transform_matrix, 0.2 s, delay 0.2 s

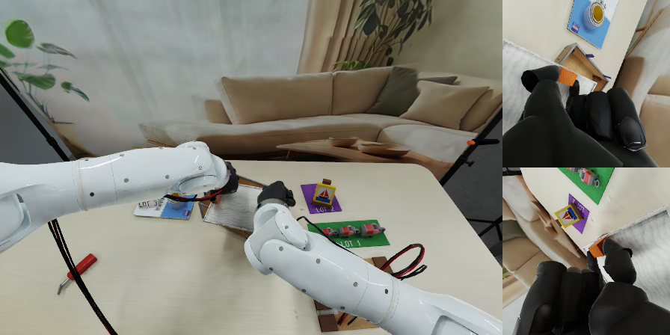R 470 -91 160, 21 -16 -96, -96 12 -23, 25, tips -5 -136 190, -5 -167 189, -20 -127 109, -5 -129 101, 11 -125 93. L 517 100 160, -11 31 -95, 93 -31 -21, 22, tips -22 120 189, -25 152 183, -33 122 110, -15 126 104, -3 128 97. Camera 82 -11 704, 72 1 -70, 0 -100 -1
right matrix: -0.156 -0.964 0.214 0.470 -0.979 0.123 -0.160 -0.091 0.128 -0.234 -0.964 0.160; gripper: 0.025; thumb: -0.005 -0.136 0.190; index: -0.005 -0.167 0.189; middle: -0.020 -0.127 0.109; ring: -0.005 -0.129 0.101; little: 0.011 -0.125 0.093
left matrix: 0.359 0.927 -0.110 0.517 0.899 -0.312 0.306 0.100 0.249 -0.209 -0.946 0.160; gripper: 0.022; thumb: -0.022 0.120 0.189; index: -0.025 0.152 0.183; middle: -0.033 0.122 0.110; ring: -0.015 0.126 0.104; little: -0.003 0.128 0.097

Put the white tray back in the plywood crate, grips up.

right matrix: -0.267 -0.944 0.193 0.498 -0.955 0.233 -0.184 -0.076 0.129 -0.233 -0.964 0.161; gripper: 0.007; index: -0.005 -0.168 0.189; little: 0.011 -0.125 0.092
left matrix: 0.453 0.888 -0.080 0.568 0.857 -0.409 0.315 0.110 0.247 -0.211 -0.946 0.160; gripper: 0.006; thumb: -0.022 0.121 0.189; index: -0.025 0.153 0.183
